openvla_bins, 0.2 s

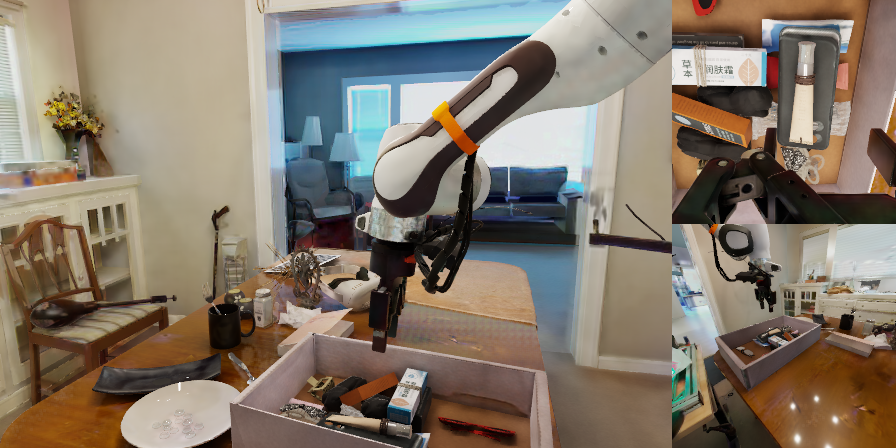R 81 191 745, -8 99 13, -35 9 -93, 69. Camera 539, -1 -98 -19

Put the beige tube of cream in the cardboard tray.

152 104 120 132 130 123 254
